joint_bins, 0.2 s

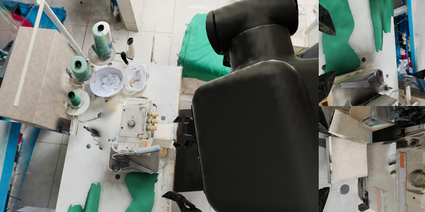R joints 23 -21 63 -82 -29 -22 -58, 127 -88 26, 70 -10 -71, -14 -99 0, 95. L joints 68 49 -4 -144 31 16 28, 195 202 212, 68 -19 -71, -26 -97 0, 70. Camera 188 -2 1012, -1 -22 -98, -100 6 0

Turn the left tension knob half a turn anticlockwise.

139 119 131 110 131 120 124 251 128 128 128 128 128 128 128 189
